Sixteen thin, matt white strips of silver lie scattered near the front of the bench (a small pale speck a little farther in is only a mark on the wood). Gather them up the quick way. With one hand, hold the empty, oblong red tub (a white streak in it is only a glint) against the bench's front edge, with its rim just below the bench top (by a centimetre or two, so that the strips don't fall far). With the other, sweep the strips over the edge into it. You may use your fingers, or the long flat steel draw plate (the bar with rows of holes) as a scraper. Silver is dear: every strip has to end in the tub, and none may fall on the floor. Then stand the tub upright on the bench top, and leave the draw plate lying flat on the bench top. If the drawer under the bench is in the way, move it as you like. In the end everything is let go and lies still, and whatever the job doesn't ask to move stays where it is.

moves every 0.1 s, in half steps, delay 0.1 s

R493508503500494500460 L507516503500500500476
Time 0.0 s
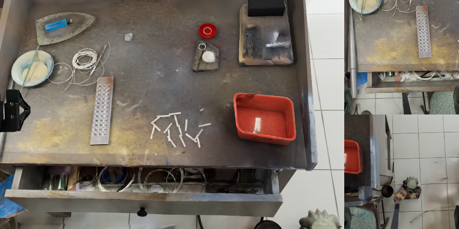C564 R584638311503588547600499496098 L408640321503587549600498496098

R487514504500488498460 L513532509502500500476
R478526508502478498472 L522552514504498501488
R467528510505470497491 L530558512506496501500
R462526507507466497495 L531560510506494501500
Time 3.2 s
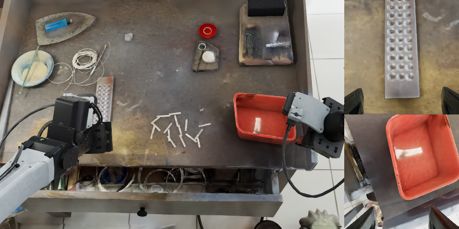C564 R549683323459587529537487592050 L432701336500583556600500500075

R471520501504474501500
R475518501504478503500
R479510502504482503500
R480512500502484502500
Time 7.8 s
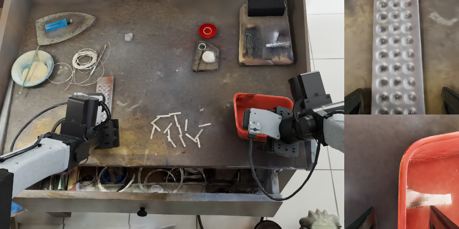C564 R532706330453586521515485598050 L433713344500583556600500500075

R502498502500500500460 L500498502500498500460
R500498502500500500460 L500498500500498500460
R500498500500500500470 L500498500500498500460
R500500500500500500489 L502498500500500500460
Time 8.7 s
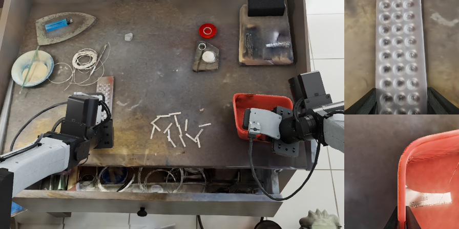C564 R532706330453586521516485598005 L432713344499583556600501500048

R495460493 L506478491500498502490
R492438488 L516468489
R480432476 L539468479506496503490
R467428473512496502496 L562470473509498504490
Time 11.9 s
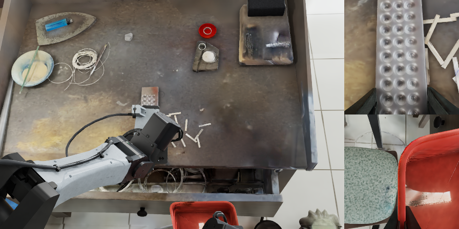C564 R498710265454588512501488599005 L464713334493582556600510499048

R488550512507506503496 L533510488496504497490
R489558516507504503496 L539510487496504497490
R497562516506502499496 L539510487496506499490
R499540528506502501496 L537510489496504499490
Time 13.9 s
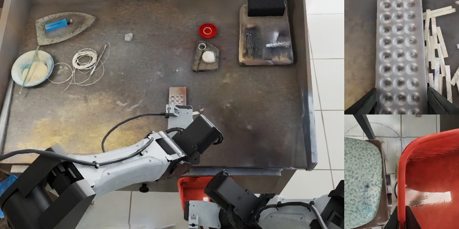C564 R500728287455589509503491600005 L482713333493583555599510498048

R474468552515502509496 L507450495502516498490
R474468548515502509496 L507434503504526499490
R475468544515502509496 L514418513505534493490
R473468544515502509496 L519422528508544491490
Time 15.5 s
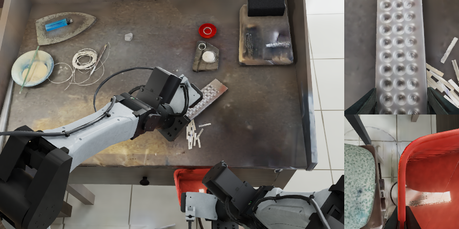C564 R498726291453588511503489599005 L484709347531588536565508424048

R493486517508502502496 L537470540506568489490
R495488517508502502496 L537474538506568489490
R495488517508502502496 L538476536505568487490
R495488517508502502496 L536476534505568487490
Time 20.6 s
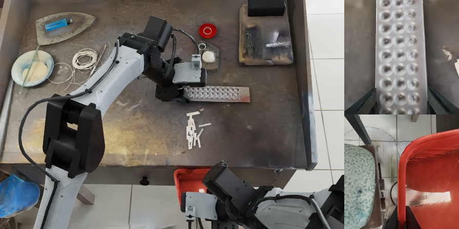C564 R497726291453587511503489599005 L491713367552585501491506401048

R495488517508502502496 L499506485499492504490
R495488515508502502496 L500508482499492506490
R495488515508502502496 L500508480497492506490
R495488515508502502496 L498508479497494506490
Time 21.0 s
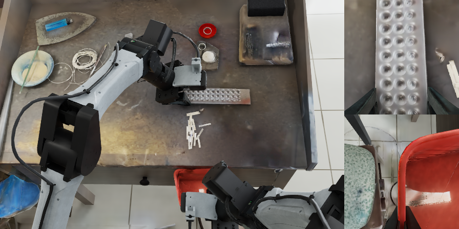C564 R497726291453587511503489599005 L491713365552585502493507400048

R495488517508502502496 L498508479499494506490
R495488517508502502496 L498508479499496506490
R495488515508502502496 L498508477499496506490
R495488515508502502496 L498506477499496506490
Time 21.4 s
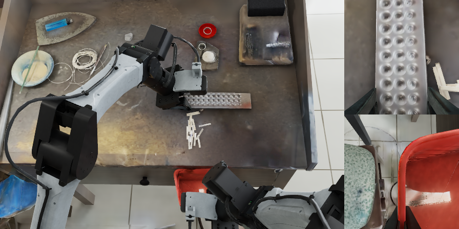C564 R497726291453587511503489599005 L491713361552585502494506400048

R495488517508502502496 L498506477499496506490
R495488517508502502496 L498508479499496506490
R495488517508502502496 L498506481501496506490
R495488517508502502496 L498506479501496506490
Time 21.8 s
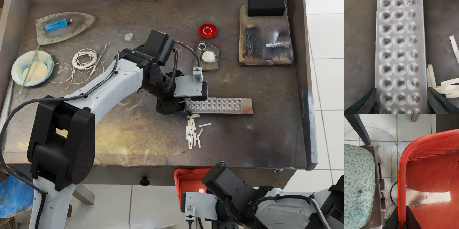C564 R497726291453587511503489599005 L491713357552585502494506400048

R495488517508502502496 L498506479499496506490
R495488517508502502496 L498506479499496506490
R495488517508502502496 L498506481501496506490
R495488517508502502496 L498506479501496506490
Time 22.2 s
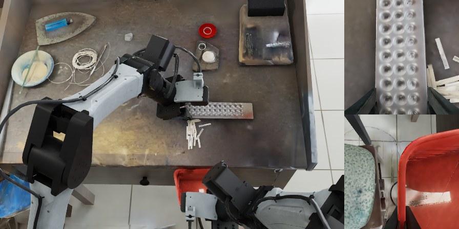C564 R497726291453587511503489599005 L491713354552585502494506400048

R495488515508502502496 L498506479499496506490
R495488517508502502496 L498506479499496506490
R495488517508502502496 L498506481501496506490
R495488515508502502496 L498506479501496506490
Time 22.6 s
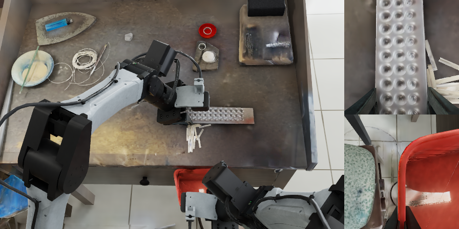C564 R497726291453587511503489599005 L492713350552585502494506400048

R495488517508502502496 L498506479501496506490
R495488517508502502496 L498506479499496506490
R495488517508502502496 L498506479499496506490
R495488517508502502496 L498504479501496506490
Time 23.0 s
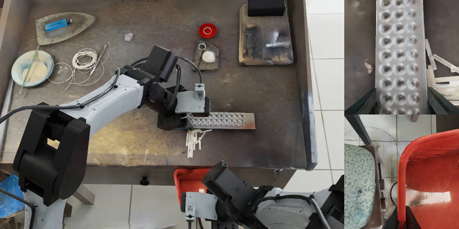C564 R497726291453587511503489599005 L492713346552586502494506400048

R495488517508502502496 L498506479501496506490
R495488517508502502496 L498506479501496506490
R495488515508502502496 L498506481501496506490
R495488515508502502496 L498504481501496506490
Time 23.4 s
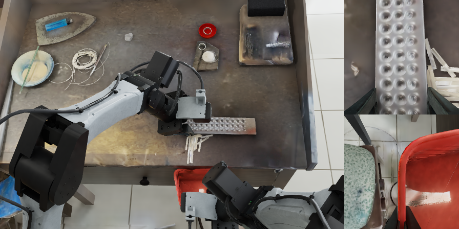C564 R497726291453587511503489599005 L492713343552586502494506400048

R495488517508502502496 L498506479499496506490
R495488515508502502496 L498504479499496506490
R495488515508502502496 L498504481501496506490
R495488517508502502496 L498504481501496504490
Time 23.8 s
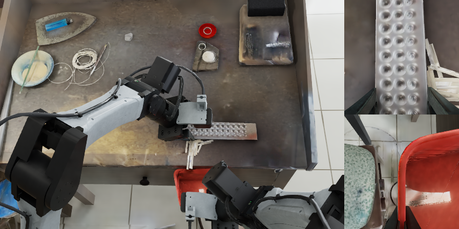C564 R497726291453587511503489599005 L492713339551586501493505400048

R495488517508502502496 L498504481501496504490
R495488517508502502496 L498504479501494504490
R495488515508502502496 L498504479499494506490
R495488515508502502496 L498504479499496506490
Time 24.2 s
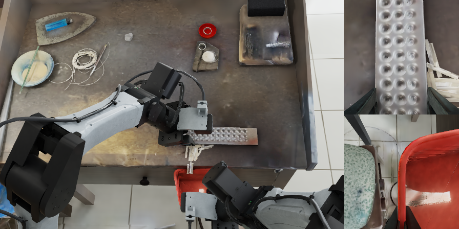C564 R497726291453587511503489599005 L492713336551586502493506400048

R495488517508502502496 L498504481499496504490
R495488517508502502496 L498504481501496504490
R495488517508502502496 L498504479501496504490
R495488515508502502496 L498504479499496504490
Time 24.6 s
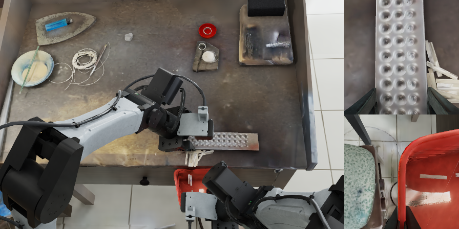C564 R497726291453587511503489599005 L493713332551586502493506400048

R495488517508502502496 L498504479499496506490
R495488517508502502496 L498504481499494504490
R495488517508502502496 L498504481501494504490
R495488517508502502496 L498504479501496504490
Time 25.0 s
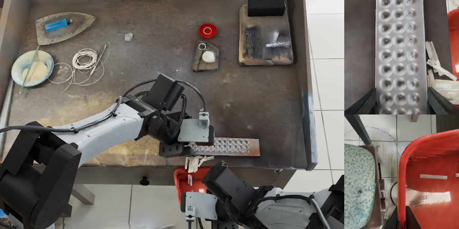C564 R497726291453587511503489599005 L493713329551586502493506400048

R495488517508502502496 L498504479499496506490
R495488515508502502496 L498504479501496506490
R495488515508502502496 L498504481501496504490
R495488517508502502496 L498504481501494504490
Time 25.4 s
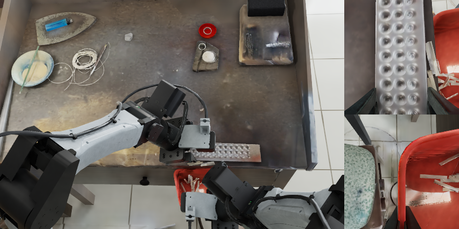C564 R497726291453587511503489599005 L493713324550587502493506400048

R495488517508502502496 L498502481501494504490
R495488517508502502496 L498504481499494504490
R495488517508502502496 L497502483501496504490
R495488515508502502496 L496500487501496504490
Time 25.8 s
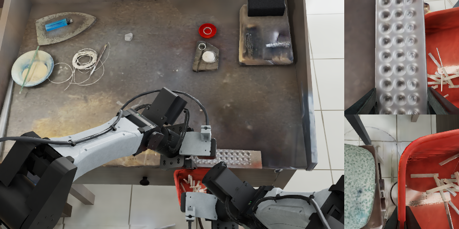C564 R497726291453587511503489599005 L493713321550587502493506400048

R495488517508502502496 L498500489
R495488517508502502496 L499496494500496502490
R495488515508502502496 L498492498498496498490
R495488515508502502496 L498486500499496496490
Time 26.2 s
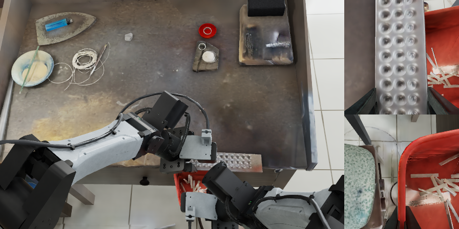C564 R497726291453587511503489599005 L493713319549587501493506400048

R495488517508502502496 L496474499497496493490
R495488515508502502496 L495462503497496493490
R495488517508502502496 L498442512497496493490
R495488517508502502496 L502424521500494492490
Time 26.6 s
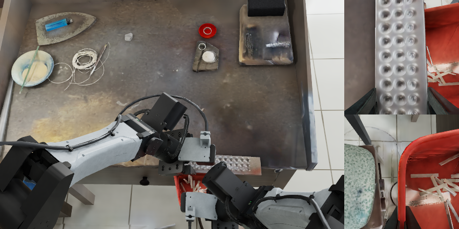C564 R497726291453587511503489599005 L492713317548587499492503400048

R495488515508502502496 L512422551506496491490
R495488517508502502496 L521418581512496488490
R495488517508502502496 L527428615515496487490
R495488515508502502496 L530440638513494486490
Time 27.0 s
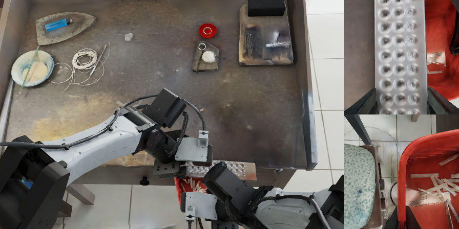C564 R497726291453587511503489599005 L489711318543590492492495400048

R495488515508502502496 L529448636511494486490
R495488517508502502496 L527452632511496488490
R495488515508502502496 L525454631511496488490
R495488515508502502496 L523458635510496490490
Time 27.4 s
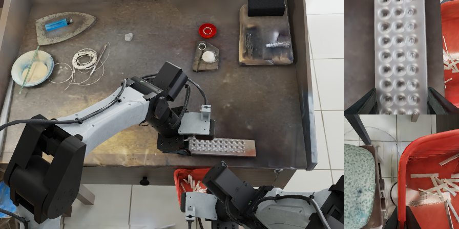C564 R497726291453587511503489599005 L491711332540591489492491401048

R495488517508502502496 L518456607512494488490
R495488517508502502496 L514458607512492488490
R495488515508502502496 L513458602512492490490
R495488517508502502496 L513460611512492490490
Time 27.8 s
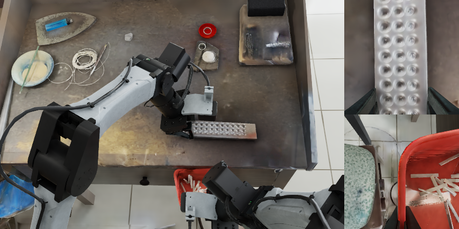C564 R497726291453587511503489599005 L493712343539591487492489401048

R495488517508502502496 L508460604512492490490
R495488515508502502496 L506458587514492491490
R495488517508502502496 L507458577516492489490
R495488517508502502496 L507458571519492487490
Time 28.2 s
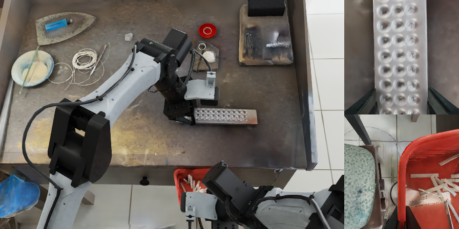C564 R497726291453587511503489599005 L493712350539591486493488401048

R495488517508502502496 L507458569517492487490
R495488515508502502496 L505456566517492487490
R495488517508502502496 L506456564517492487490
R495488517508502502496 L506456562517492487490
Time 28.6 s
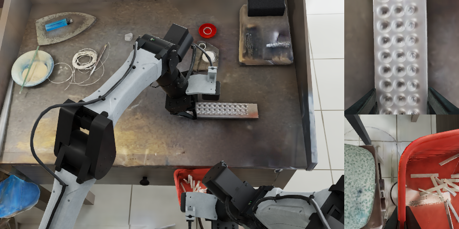C564 R497726291453587511503489599005 L494713355539591489493491401048

R495488515508502502496 L507456560515492487490
R495488515508502502496 L505456558515492487490
R495488515508502502496 L502456551515492487490
R495488515508502502496 L501456547513494486490
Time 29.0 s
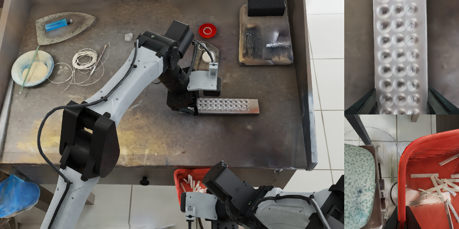C564 R497726291453587511503489599005 L495713357540591490493492401048

R495488515508502502496 L499456545512494488490
R495488517508502502496 L500456543512494488490
R495488517508502502496 L500456543513492486490
R495488515508502502496 L500456543513492486490
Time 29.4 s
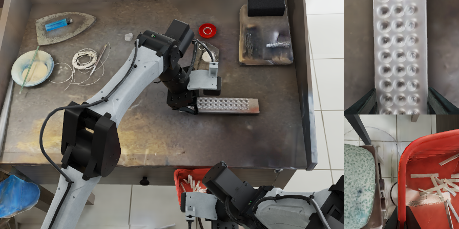C564 R497726291453587511503489599005 L495713358540591490493492401048

R495488515508502502496 L501456537512494488490
R495488517508502502496 L507460526510496490490
R495488515508502502496 L514468511506498491490
R495488515508502502496 L514478501503500494490
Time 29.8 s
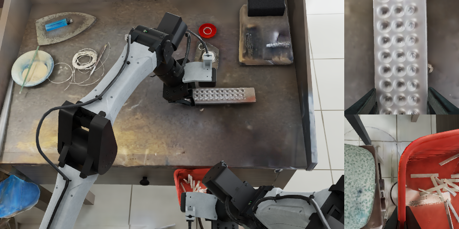C564 R497726291453587511503489599005 L493710363542591496496497400048

R495488515508502502496 L513482498
R495488515508502502496 L510482500
R495488515508502502496 L506486499
R495488515508502502496 L505492497
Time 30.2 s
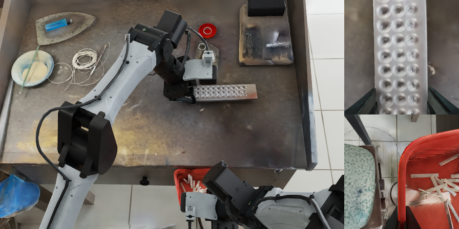C564 R497726291453587511503489599005 L494708364544590497497498400048

R495488515508502502496 L503494496
R495488515508502502496 L503494496
R495488515508502502496 L503494496
R495488515508502502496 L501494496
R495488515508502502496 L500494498
R495488517508502502496 L500496498
R495488515508502502496 L500494500
R495488517508502502496 L500494500
R495488517508502502496 L500494500
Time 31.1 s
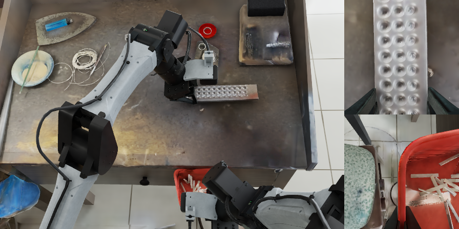C564 R497726291453587511503489599005 L495708363544590496497497400048

R495488515508502502496 L502494502
R495488515508502502496 L500494502
R495488507508502502496 L500500498
R496488499508502502496 L499506494501500504490
R498490479508502502496 L497514485500500508490
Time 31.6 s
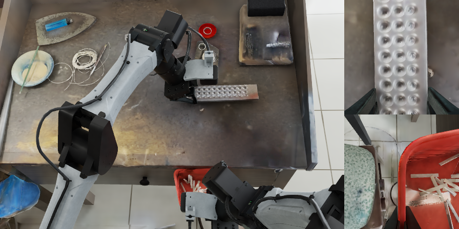C564 R497726291453587511503489599005 L495708364544590497497498400048

R500492457508500502496 L494524478500500512490
R513474445 L493526484500500512490
R531462437 L489524492500498510490
R540450441491500494496 L486518499501496506490
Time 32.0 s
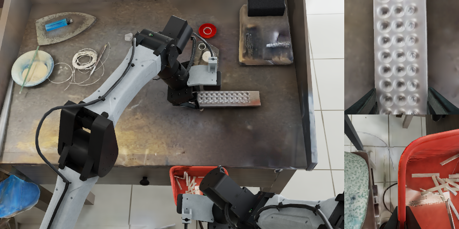C564 R495721291450585519505480598005 L496711361542591496495498400048

R543444447489498496496 L484516499501496506490
R541440455489498496496 L484510499501496506490
R523458464492496500496 L485502501501498506490
R518450479493496503496 L485502501501498506531
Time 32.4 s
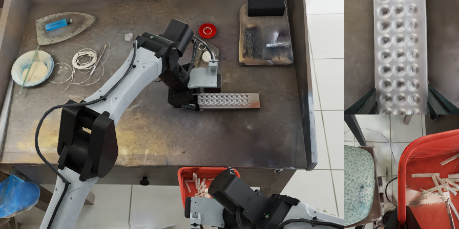C564 R501709286453586519505481598005 L496713361542591496495498400048

R523442488491496502496 L485502501501498506531
R529434489491494502496 L487502502501498506526
R526448511495492505496 L486522499498498508500
R530468526495490507496 L484540497494498509500
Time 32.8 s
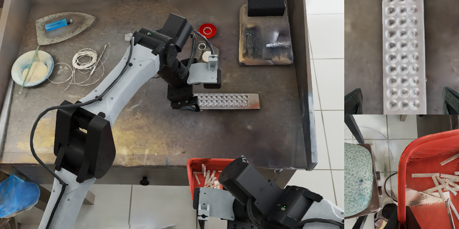C564 R507698291455587521509480598005 L497707361544590499495501400077

R535490527491488504496 L485544495494498509500
R536504525489486502496 L485540495494498509500
R532510526487482504496 L487534495495498507500
R531516530487482504496 L490522498497500506500
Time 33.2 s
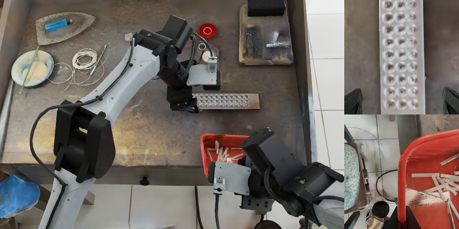C564 R515695303455586525512478597005 L496709361542591498496500400077

R517518509485482505496 L493520497495500505500
R513516509487480506496 L491506496495500503500
R513516515484480507496 L488492498
R523516529486484508496 L489478504500500498500
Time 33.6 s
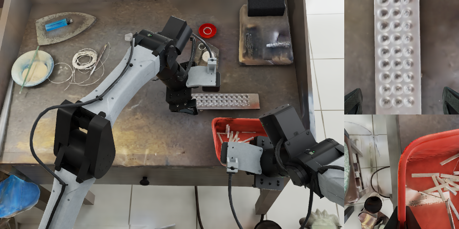C564 R521696311456587524510478597005 L495710359540591496496498400077

R512516512486484509496 L492474509
R508520510486484509496 L485450503503500493500
R509524514486484511496 L477424493504500491500
R504524509486486511496 L479422492504502489500
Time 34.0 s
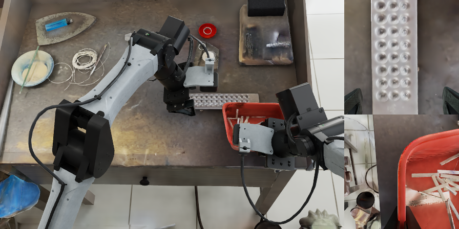C564 R528697323457587524509478597005 L492708359540592495497496400077

R493530493486486511496 L477414481505502487500
R480534476483486513496 L472420466503504486500
R475534471483486513496 L473432462500504488500
R477532471485488513496 L474428466503504484500
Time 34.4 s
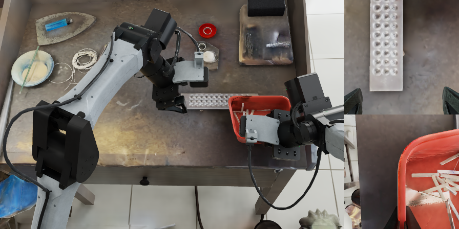C564 R531700326458588523507479597005 L488698355543590496498496400077

R476530469487490514496 L474428466503504484500
R474528464485492513496 L483446474502504488500
R474530456481492513496 L495462485504506491500
R475532452479492512496 L500482490502506492500
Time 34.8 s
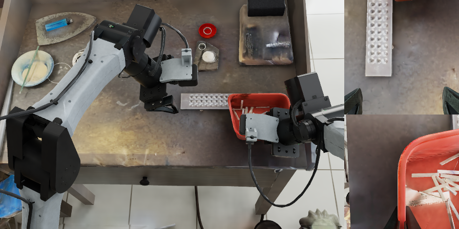C564 R531702328457587524507476597005 L484688351547588498498498400077

R475530452479492512496 L502492492499506494500
R477528453481492513540 L501492494499504494500
R477528451481492513540 L501488496501504494500
R478530447477492512529 L501488496501504494500
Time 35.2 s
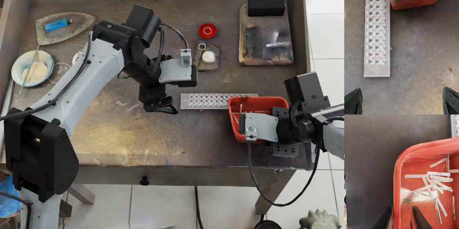C564 R531701329455586525506475597043 L484688350548588496497497400077

R484530448478494510505 L500490498
R488530455480496506500 L500490498
R494524468485498503500 L500492500
R498516481492500500500
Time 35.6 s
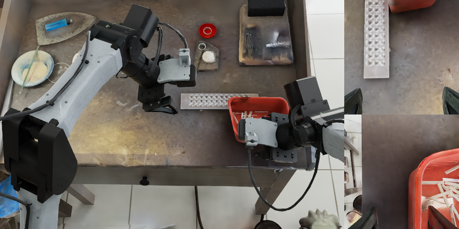C564 R529704324451585518505482598047 L484687350549587496496498400077

R500508492
R499504496
R499504496
R507488493
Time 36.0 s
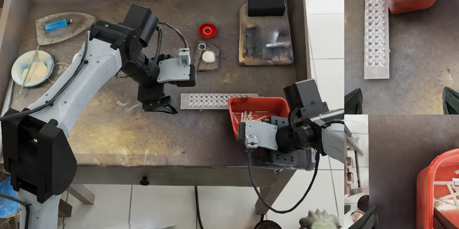C564 R529705323451586517505484599047 L484687350550587496496498400077

R516474491
R531448490
R540420494506498501500
R537408509514498503500
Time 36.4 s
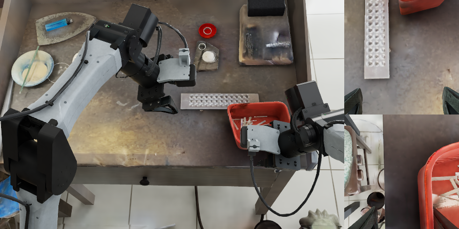C564 R532704318453588510505492600048 L484687350550587496496498400077

R532402525522498504500
R527406528522496504500
R526416525520498502500
R523424527522498502500
